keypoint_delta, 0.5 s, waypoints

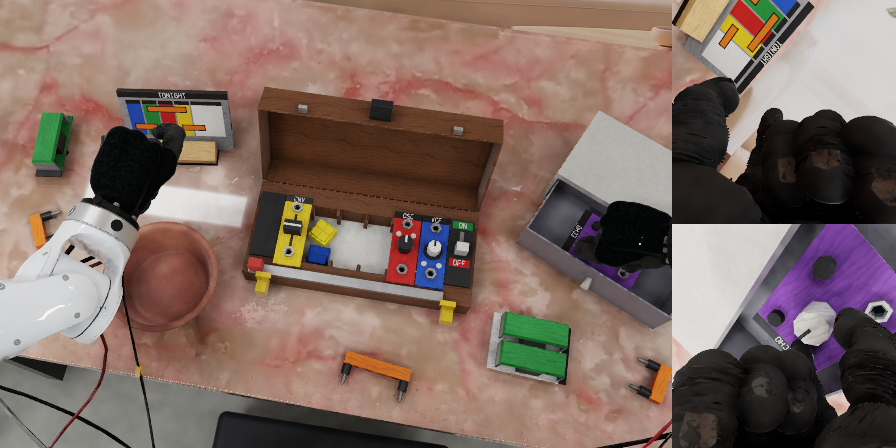R 397 896 327, 11 99 -4, 80 -11 -60, 33, tips 9 -122 200, 6 -170 199, 8 -122 129, 21 -120 123, 31 -118 111. L -244 771 422, 11 84 54, 16 -55 82, 33, tips -10 120 190, -10 168 192, -1 122 126, 9 123 120, 18 125 101. Camera 957, 0 93 38, 100 0 0

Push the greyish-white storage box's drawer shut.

R497445493504499504497501509r500500500 L500500500501498503499503496t500500500i500500500
